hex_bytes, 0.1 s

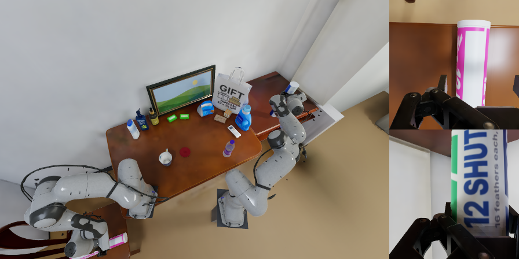R 796 996 981, 28 40 87, -95 0 30, 67. L -585 1435 -65, 15 99 5, 36 -1 -93, 89. Camera 1244, 2 85 52, 100 -2 0

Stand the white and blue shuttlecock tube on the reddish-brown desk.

80080080080080080061C800800800800800800000
